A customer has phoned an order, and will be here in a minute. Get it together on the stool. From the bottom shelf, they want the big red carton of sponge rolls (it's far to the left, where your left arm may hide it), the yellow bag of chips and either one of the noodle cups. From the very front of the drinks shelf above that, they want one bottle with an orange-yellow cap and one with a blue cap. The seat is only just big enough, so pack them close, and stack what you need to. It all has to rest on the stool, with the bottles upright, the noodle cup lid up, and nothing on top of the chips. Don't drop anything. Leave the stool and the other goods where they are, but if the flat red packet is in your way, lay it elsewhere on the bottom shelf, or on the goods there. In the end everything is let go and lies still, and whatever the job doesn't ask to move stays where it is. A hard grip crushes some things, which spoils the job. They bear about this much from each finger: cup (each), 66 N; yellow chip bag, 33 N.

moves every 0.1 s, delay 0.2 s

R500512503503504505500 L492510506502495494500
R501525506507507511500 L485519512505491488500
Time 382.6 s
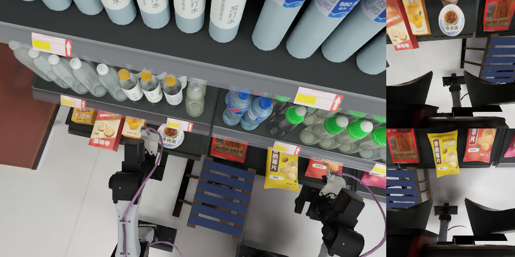C577 R600740237510588545597501477087 L460741269514590542596497473087

R499532506510510516500 L480525514506488482500
R494529504513511518500 L482524511508488479500
R491526505515511519500 L485522510509489478500
R490526505515511520500 L487521509509490477500
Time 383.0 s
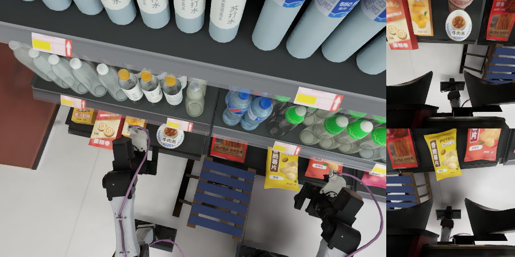C577 R603751239507587548595509470087 L453749275517586548598489485087

R489528505514511521500 L487521510510491477500
R489528506514511522500 L487522510510491476500
R489527506515511522500 L487521509510491476500
R490526505515510522500 L487520508510491476500
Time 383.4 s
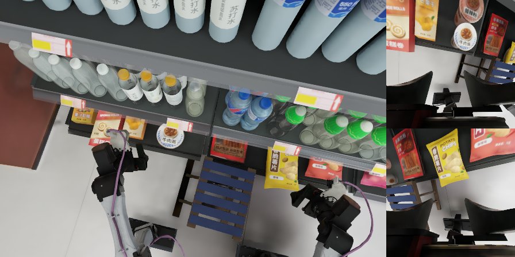C577 R604764241500581559587529460087 L444760279525577559596470499087

R489526504515510522500 L486519507511491476500
R490525503515510522500 L485520506511491475500
R490524502514510522500 L484522505510491474500
R490523502514510522500 L484524505509491473500
